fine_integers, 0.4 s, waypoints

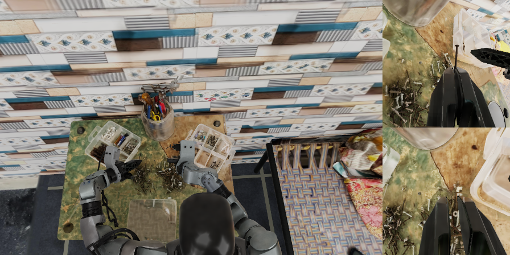R 349 84 77, 61 31 -72, 4 -93 -37, 8. L 324 215 117, 56 -71 -43, -38 -68 63, 0. Camera -38 52 1095, 45 -2 -89, -3 -100 1
34853,8415,7664,-26123,1257,-9085,832,32396,21462,11659,21355,-1401,9036,13

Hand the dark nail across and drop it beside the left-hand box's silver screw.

35280,8999,4586,-28717,2180,-10001,804,33762,26470,10377,24811,-3116,9263,0
